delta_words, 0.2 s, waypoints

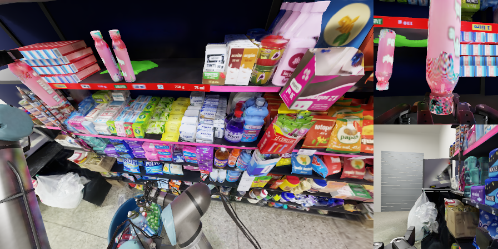R -410 875 277, -96 0 29, 29 0 96, 87. L -507 63 384, 5 8 100, -100 -1 5, 33. Camera 1773, -6 70 71, 100 8 0

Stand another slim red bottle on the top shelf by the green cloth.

R right 0 tipaway 0 open 1 L right 50 up 30 away 110 cw 3 tipleft 1 close 33
